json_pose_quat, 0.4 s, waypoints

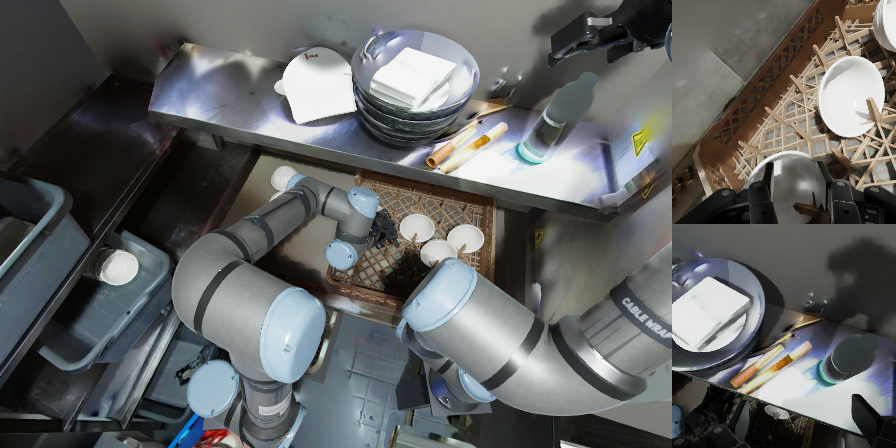R 373 -356 746, 51 -1 -86, 2 -100 3, 88. L 463 -132 147, 66 -45 -60, -75 -39 -53, 40. Camera -86 38 1063, 51 -3 -86, -5 -100 0
{"right": {"position": [0.373, -0.356, 0.746], "rotation": [0.010, 0.964, 0.013, 0.266], "gripper": 0.088}, "left": {"position": [0.463, -0.132, 0.147], "rotation": [0.028, -0.705, 0.550, -0.448], "gripper": 0.040}}

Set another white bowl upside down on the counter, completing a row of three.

{"left": {"position": [0.371, -0.261, 0.118], "rotation": [-0.122, -0.743, 0.501, -0.425]}}
